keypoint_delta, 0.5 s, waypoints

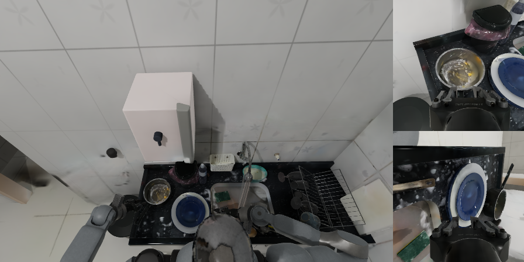R 80 1183 380, -71 64 29, -65 -75 8, 26. L -360 1128 422, 33 78 53, 90 -9 -43, 35. Camera 1305, -2 76 65, 100 3 0

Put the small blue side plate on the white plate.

R510479496497496503503502501 L500500500504500498496501502
